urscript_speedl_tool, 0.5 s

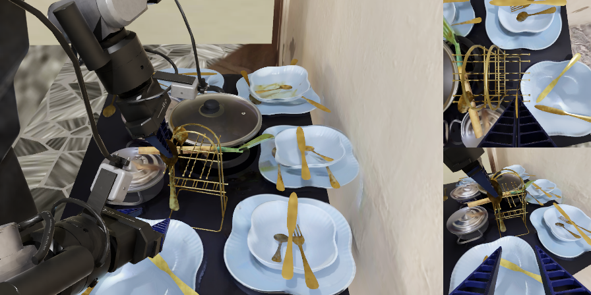R -112 507 461, 39 41 82, 90 0 -43, 51. L -98 496 612, 39 92 -7, -16 -1 -99, 4. Camera 692, 0 62 78, 100 0 0

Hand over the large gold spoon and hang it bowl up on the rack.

speedl(in_tool([0.000, 0.000, 0.000, 0.00, 0.00, 0.00]), a=5) # right
rq_move(127) # right
speedl(in_tool([-0.001, 0.001, 0.000, 0.00, 0.00, 0.00]), a=5) # left
rq_move(203) # left
